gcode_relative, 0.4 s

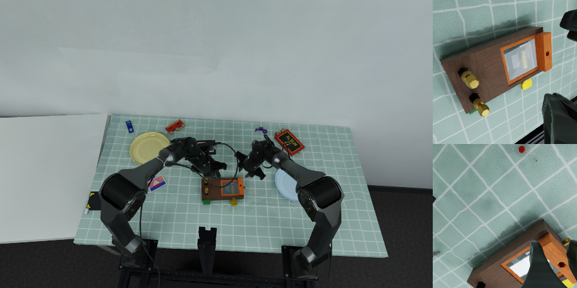R 316 -86 84, 6 16 -98, -62 -77 -16, 27. L 264 25 142, -5 -51 -86, -14 -85 51, 0. Camera -141 30 1025, 53 1 -85, 6 -100 3

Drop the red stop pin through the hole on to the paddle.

T1 G91 G1 X24.8 Y-8.0 Z-3.2 A5.0 B6.6 C-14.2 S26.5
T2 G91 G1 X16.0 Y-36.8 Z8.3 A-0.7 B-4.0 C-10.5 S0.0
